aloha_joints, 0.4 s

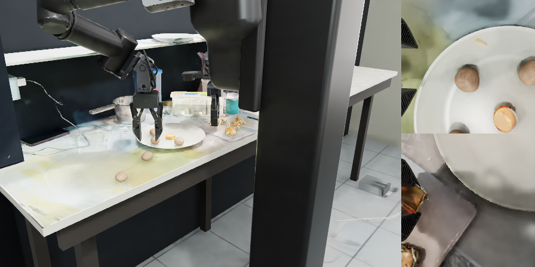R joints 95 -126 -54 -121 -118 37 -46, 228 -203 41, -2 -1 -100, 56 -83 0, 29. L joints 98 140 64 -117 125 43 54, 249 116 59, 0 0 -100, -72 -70 0, 48. Camera -658 817 517, 64 -68 -36, -73 -69 1
[1.713, 2.441, 1.113, -2.034, 2.177, 0.759, 0.939, 0.47, 1.656, -2.199, -0.935, -2.120, -2.060, 0.638, -0.805, 0.28]

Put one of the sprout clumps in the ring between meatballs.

[1.749, 2.295, 1.064, -2.157, 2.073, 0.739, 0.937, 0.47, 1.630, -2.447, -1.032, -1.996, -2.279, 0.614, -0.891, 0.21]
